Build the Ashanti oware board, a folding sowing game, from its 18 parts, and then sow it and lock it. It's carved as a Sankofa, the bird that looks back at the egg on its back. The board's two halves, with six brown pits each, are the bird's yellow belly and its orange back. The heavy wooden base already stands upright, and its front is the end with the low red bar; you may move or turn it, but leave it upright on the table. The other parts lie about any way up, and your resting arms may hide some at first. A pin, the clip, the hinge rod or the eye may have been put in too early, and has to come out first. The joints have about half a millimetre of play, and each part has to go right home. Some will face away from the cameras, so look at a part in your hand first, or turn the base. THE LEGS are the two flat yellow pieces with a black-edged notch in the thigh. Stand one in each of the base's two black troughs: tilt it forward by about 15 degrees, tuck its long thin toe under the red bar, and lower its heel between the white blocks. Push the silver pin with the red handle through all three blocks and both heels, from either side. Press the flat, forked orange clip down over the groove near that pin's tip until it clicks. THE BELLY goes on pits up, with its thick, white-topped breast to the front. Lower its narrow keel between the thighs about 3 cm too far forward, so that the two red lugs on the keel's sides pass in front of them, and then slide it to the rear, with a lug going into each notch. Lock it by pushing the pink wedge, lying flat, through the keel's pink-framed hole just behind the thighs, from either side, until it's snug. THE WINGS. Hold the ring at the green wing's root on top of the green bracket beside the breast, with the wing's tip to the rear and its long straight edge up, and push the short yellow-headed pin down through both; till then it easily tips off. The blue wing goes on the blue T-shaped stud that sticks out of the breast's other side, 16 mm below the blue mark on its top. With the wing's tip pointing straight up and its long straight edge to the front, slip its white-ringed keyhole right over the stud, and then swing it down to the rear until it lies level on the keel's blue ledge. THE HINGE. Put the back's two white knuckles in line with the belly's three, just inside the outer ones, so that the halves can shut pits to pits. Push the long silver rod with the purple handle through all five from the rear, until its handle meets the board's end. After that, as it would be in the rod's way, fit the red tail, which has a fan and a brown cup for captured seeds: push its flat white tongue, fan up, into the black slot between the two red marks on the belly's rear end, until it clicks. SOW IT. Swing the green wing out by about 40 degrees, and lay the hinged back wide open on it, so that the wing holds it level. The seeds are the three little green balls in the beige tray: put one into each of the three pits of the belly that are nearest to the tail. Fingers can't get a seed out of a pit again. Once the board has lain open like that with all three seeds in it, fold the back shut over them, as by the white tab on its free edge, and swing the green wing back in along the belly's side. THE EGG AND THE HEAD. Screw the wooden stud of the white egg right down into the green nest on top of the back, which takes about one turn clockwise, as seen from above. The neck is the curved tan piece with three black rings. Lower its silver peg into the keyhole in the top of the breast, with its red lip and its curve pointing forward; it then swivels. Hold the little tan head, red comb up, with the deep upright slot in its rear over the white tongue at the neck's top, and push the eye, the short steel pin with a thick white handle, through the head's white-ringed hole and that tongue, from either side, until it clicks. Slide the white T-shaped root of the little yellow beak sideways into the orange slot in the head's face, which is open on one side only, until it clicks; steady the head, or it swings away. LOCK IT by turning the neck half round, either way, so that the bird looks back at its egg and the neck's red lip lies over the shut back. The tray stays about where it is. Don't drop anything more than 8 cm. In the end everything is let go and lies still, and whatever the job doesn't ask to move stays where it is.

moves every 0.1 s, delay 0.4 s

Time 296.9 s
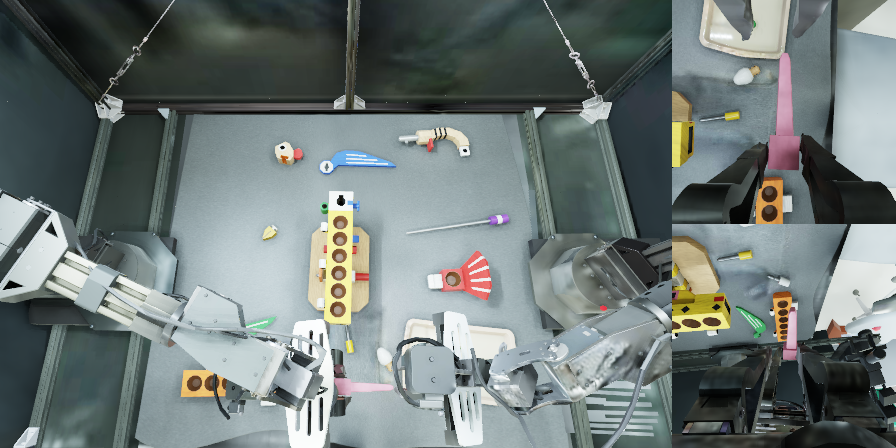C571 R521652246433574496498493400021 L503661241532594486501485401022

R495517535513504502500
R494518535514503502500
R493522536514502501500 L501495500
R492525537515502500500 L503491500
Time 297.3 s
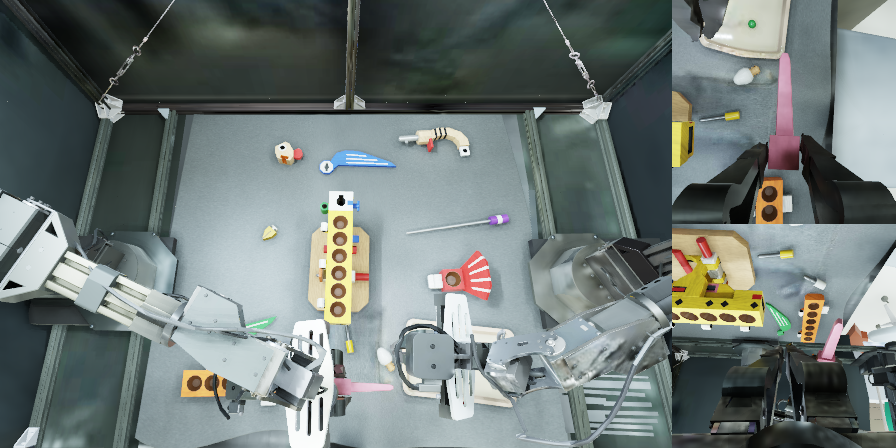C571 R521656257432572510495509401000 L503661241532594486501485401022

R493523532514501500500 L504489499
R493526531514500500500 L504481499
R491528532514499499500 L505475501
R493523525511499499500 L504478500
